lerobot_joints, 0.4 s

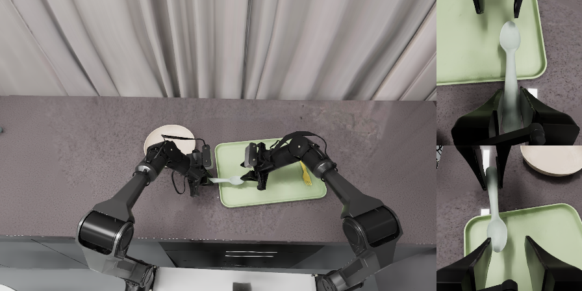R joints 24 95 -75 44 59 -86, 306 -20 100, 5 67 -74, 100 -2 5, 41. L joints -15 87 -64 -35 61 85, 279 100 76, 8 -53 -84, -100 -8 -4, 21. Camera -125 47 878, 56 3 -83, 5 -100 0
{"right_j1.pos": 24.4, "right_j2.pos": 95.1, "right_j3.pos": -75.4, "right_j4.pos": 44.3, "right_j5.pos": 59.3, "right_j6.pos": -85.5, "right_grip.pos": 41, "left_j1.pos": -15.0, "left_j2.pos": 87.0, "left_j3.pos": -64.1, "left_j4.pos": -35.3, "left_j5.pos": 61.2, "left_j6.pos": 84.7, "left_grip.pos": 21}

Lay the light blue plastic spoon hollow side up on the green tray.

{"right_j1.pos": 25.3, "right_j2.pos": 96.3, "right_j3.pos": -76.4, "right_j4.pos": 47.2, "right_j5.pos": 63.9, "right_j6.pos": -87.0, "right_grip.pos": 42, "left_j1.pos": -17.6, "left_j2.pos": 90.8, "left_j3.pos": -66.8, "left_j4.pos": -40.2, "left_j5.pos": 61.3, "left_j6.pos": 84.8, "left_grip.pos": 16}
